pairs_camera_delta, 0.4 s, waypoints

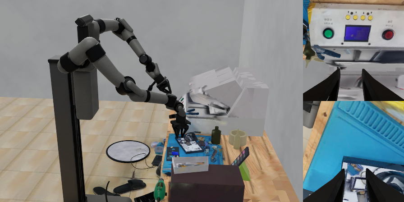R 162 203 1957, -4 95 32, 91 -10 40, 30. L 113 -52 2093, 61 76 23, 7 -34 94, 32. Camera 889, 0 -94 -34

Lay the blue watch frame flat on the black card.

R: position x=-2 y=+2 z=+1 rotation rx=+0.1 ry=-0.1 rz=+0.0 grip=-1 | L: position x=+0 y=+0 z=+0 grip=+1
